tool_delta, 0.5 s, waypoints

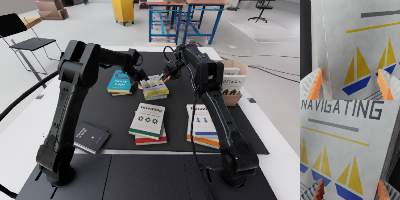R 80 474 667, -63 78 5, 71 55 43, 47. L -28 485 632, 50 82 28, 80 -56 21, 48. Camera 539, 0 70 72, 100 0 0

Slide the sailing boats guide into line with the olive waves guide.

R481482508508497509499 L506529491489502510499
